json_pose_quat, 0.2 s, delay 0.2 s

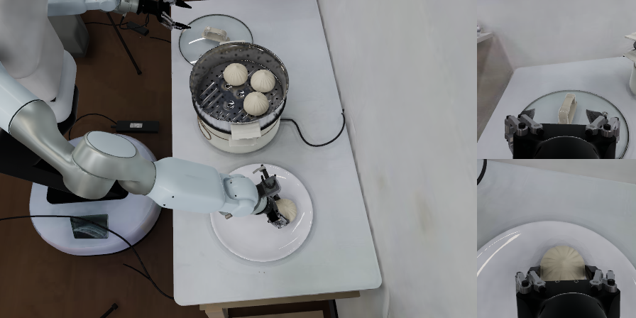R 682 -392 20, 50 12 -86, 24 -97 0, 73. L 430 338 113, 91 -2 -41, -7 -99 -11, 90. Camera 511 -785 1190, 4 45 -89, 100 -9 0
{"right": {"position": [0.682, -0.392, 0.020], "rotation": [0.030, -0.957, -0.115, -0.265], "gripper": 0.073}, "left": {"position": [0.430, 0.338, 0.113], "rotation": [0.027, -0.836, 0.059, -0.545], "gripper": 0.090}}

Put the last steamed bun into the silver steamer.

{"right": {"position": [0.681, -0.391, 0.042], "rotation": [0.030, -0.957, -0.114, -0.265], "gripper": 0.071}}
